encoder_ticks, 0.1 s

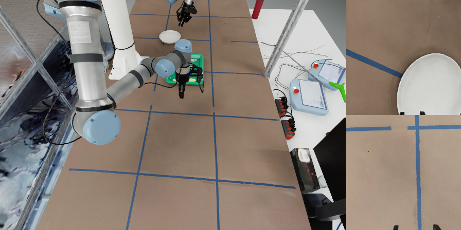R joints 44 -84 119 -91 119 57, 404 -371 160, 0 -1 -100, 0 -100 1, 47. L joints -48 -91 -106 -101 -142 16, 343 448 107, -33 -16 -93, -84 -39 37, 23. Camera 435 -1116 982, -7 58 -81, 100 9 -2
2552,1098,3404,1017,3396,2694,47,1504,1017,840,899,428,2230,23

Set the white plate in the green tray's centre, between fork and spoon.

2552,1098,3404,1017,3396,2694,46,1522,1010,878,851,437,2206,23
